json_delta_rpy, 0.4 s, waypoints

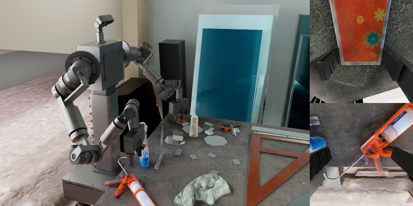R 418 -538 133, 2 1 -100, 2 -100 -1, 96. L 425 274 17, 0 0 -100, -51 -86 0, 58. Camera 933 -1679 896, -32 88 -34, 94 34 0

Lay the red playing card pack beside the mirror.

{"left": {"position": {"x": -0.1, "y": -3.7, "z": 5.6}, "rotation": {"roll": 0.0, "pitch": 0.1, "yaw": 0.0}, "grip": 0.53}}
